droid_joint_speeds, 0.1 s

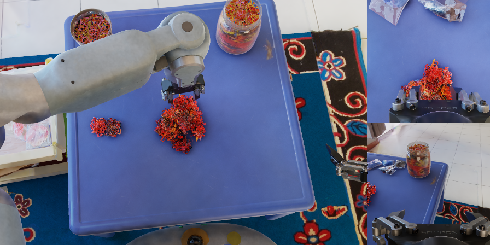R joints -110 77 72 135 18 -33 -39, 302 -334 191, 78 22 -58, 26 -97 -1, 104. L joints -16 -72 65 -82 -161 17 -78, 456 -9 76, 0 0 -100, 8 -100 1, 51. Camera 117 26 994, 29 -3 -96, -11 -99 0

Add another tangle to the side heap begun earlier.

[0.00, 0.00, 0.00, 0.00, 0.00, 0.00, 0.00, 0.00, 0.30, 0.00, -0.16, 0.11, 0.34, 0.09, 0.00, 0.50]
